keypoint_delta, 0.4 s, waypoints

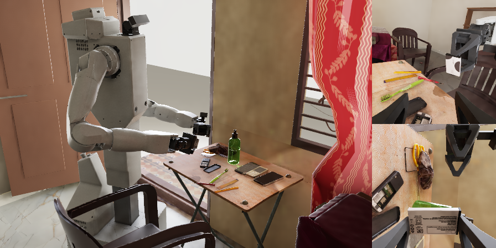R 45 732 1703, 49 35 80, 24 -93 26, 53. L 95 732 1845, 2 -9 -100, -99 -13 -1, 51. Camera 889, 0 34 94, 100 0 0

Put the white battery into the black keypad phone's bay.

R503521493512433533487434501 L535510463433479533437471491
